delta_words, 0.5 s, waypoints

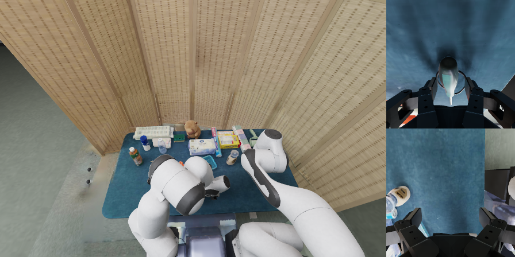R 343 847 398, 1 100 -1, -1 -1 -100, 85. L 2 1129 331, -59 81 0, -1 0 -100, 42. Camera 1158, 1 77 64, 100 -1 0

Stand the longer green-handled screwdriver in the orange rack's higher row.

L right 10 down 7 away 8 ccw 1 tipleft 11 open 1
